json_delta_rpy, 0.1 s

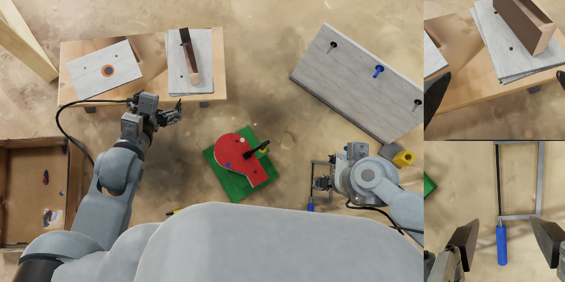R 222 -269 94, 0 8 -100, 1 -100 -8, 54. L 412 208 215, 79 -13 -60, -14 -99 2, 101. Camera 103 41 1190, 20 2 -98, 11 -99 0

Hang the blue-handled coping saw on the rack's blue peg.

{"right": {"position": {"x": -11.2, "y": 0.3, "z": -9.1}, "rotation": {"roll": -0.1, "pitch": 0.2, "yaw": 0.1}}}
